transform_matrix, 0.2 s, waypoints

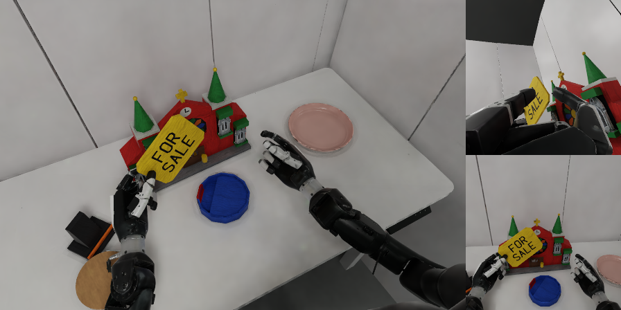R 499 -155 188, 43 62 65, 90 -35 -26, 22, tips -7 128 176, -6 172 177, -9 118 108, -35 125 113, -59 129 105. L 533 114 196, 28 -82 50, 96 24 -15, 7, tips 6 135 177, 6 164 175, 12 122 112, 39 125 116, 64 129 106. Camera 92 140 789, 53 -28 -80, -46 -89 0
right matrix: -0.066 0.899 0.432 0.499 -0.700 -0.350 0.622 -0.155 0.711 -0.261 0.653 0.188; gripper: 0.022; thumb: -0.007 0.128 0.176; index: -0.006 0.172 0.177; middle: -0.009 0.118 0.108; ring: -0.035 0.125 0.113; little: -0.059 0.129 0.105
left matrix: -0.001 0.960 0.280 0.533 -0.521 0.238 -0.820 0.114 -0.854 -0.147 0.500 0.196; gripper: 0.007; thumb: 0.006 0.135 0.177; index: 0.006 0.164 0.175; middle: 0.012 0.122 0.112; ring: 0.039 0.125 0.116; little: 0.064 0.129 0.106

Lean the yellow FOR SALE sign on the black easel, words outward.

right matrix: -0.059 0.897 0.437 0.498 -0.697 -0.351 0.625 -0.156 0.715 -0.268 0.646 0.186; gripper: 0.029; thumb: -0.007 0.129 0.176
left matrix: 0.011 0.962 0.274 0.532 -0.529 0.238 -0.815 0.115 -0.849 -0.136 0.511 0.202; gripper: 0.000
